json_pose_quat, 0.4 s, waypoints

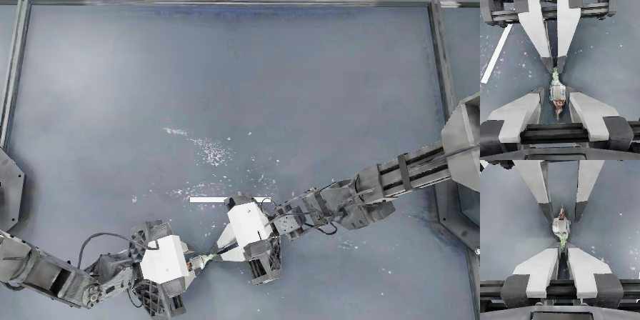R -94 19 14, -31 79 -53, 94 34 -5, 5. L -109 68 29, 22 -66 -72, -95 -30 -1, 28. Camera -161 -6 795, 29 -1 -96, 0 -100 1
{"right": {"position": [-0.094, 0.019, 0.014], "rotation": [0.408, -0.513, -0.709, -0.260], "gripper": 0.005}, "left": {"position": [-0.109, 0.068, 0.029], "rotation": [0.216, 0.749, -0.549, 0.303], "gripper": 0.028}}

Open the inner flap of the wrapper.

{"right": {"gripper": 0.000}, "left": {"position": [-0.110, 0.063, 0.032], "rotation": [0.222, 0.750, -0.546, 0.300]}}
